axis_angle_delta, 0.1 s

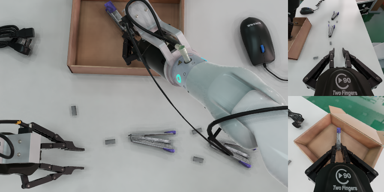R 654 37 25, 58 42 -70, 59 -81 0, 16. L 376 136 44, 0 -77 -64, -100 0 0, 32. Camera 299 -2 847, 25 1 -97, 0 -100 -1

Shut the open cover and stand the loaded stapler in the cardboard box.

right position: -0.1 -0.2 -0.4; rotation: -0.64 0.77 0.05 0.5; gripper: 3.1
left position: 0.0 0.0 0.0; rotation: -0.29 -0.94 0.19 0.1; gripper: 3.2
